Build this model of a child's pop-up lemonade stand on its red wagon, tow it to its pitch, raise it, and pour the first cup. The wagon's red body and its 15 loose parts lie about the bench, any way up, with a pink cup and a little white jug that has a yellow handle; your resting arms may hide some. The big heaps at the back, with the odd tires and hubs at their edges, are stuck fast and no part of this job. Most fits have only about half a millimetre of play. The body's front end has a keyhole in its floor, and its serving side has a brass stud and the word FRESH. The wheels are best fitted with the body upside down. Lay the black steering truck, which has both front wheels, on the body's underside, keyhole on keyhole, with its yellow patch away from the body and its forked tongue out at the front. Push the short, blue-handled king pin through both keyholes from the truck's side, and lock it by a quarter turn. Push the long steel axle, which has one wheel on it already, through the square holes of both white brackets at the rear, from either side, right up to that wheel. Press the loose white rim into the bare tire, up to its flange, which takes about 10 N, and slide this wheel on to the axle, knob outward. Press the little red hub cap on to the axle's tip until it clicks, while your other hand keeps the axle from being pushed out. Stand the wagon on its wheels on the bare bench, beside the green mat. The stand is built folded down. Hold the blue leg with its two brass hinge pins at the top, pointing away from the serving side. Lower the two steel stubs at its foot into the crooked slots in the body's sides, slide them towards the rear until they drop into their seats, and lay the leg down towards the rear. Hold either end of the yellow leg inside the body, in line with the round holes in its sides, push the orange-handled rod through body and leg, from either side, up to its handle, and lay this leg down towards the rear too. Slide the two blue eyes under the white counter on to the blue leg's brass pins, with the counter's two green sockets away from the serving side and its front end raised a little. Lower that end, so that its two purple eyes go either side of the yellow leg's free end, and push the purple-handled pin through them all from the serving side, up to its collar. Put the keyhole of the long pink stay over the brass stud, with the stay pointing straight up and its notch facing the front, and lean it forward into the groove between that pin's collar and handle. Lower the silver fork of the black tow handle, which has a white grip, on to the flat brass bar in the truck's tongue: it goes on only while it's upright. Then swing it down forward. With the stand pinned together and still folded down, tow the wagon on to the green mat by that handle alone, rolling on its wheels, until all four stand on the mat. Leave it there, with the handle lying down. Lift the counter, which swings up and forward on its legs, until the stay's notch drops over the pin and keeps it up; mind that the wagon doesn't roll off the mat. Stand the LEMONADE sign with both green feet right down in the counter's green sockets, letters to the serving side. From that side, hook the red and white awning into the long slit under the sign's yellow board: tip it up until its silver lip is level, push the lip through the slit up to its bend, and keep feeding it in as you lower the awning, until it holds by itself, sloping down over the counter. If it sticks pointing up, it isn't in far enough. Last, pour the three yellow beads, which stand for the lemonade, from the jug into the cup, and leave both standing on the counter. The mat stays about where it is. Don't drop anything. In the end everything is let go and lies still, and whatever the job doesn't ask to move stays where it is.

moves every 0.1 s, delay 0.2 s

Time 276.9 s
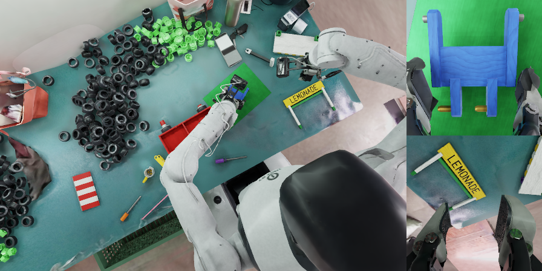C588 R594756320498600500503500600050e661678282 L537810309529583548586500448090e480709229

L500507501
L501506500
L500503500
hold
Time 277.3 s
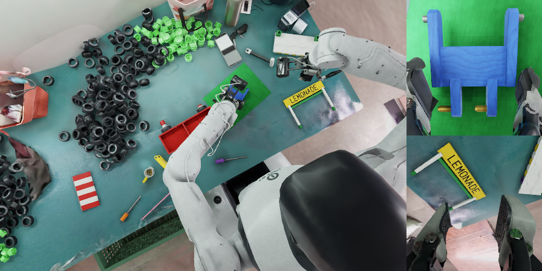C588 R594756320498600500503500600050e661678282 L537813309529583548585500448090e481711229

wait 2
L500503501
L500506501501501499490
L500506500
L499506499
